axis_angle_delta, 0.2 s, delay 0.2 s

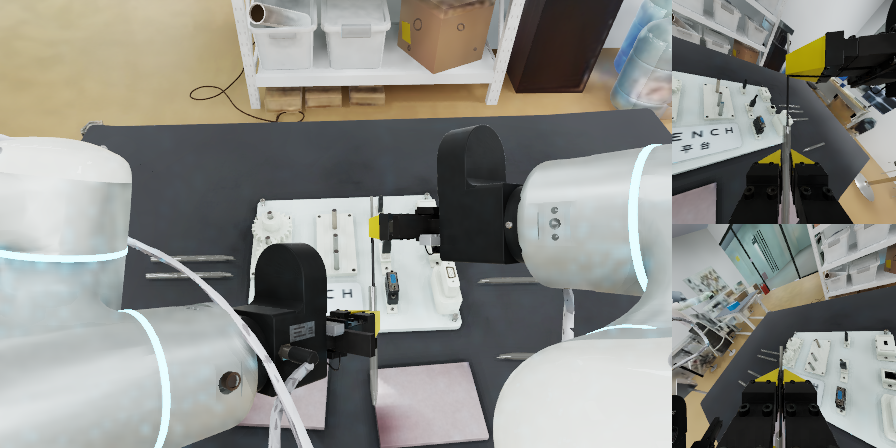R 510 -22 207, 50 65 -58, 42 -76 -49, 2. L 434 -9 141, 49 -65 -58, -42 -76 49, 8. Camera 182 24 592, 66 0 -75, -1 -100 -1

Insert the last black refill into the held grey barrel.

right position: -3.4 0.1 -2.9; rotation: -0.06 1.00 0.00 0.5; gripper: 0.0
left position: 0.0 0.0 0.0; gripper: 0.0
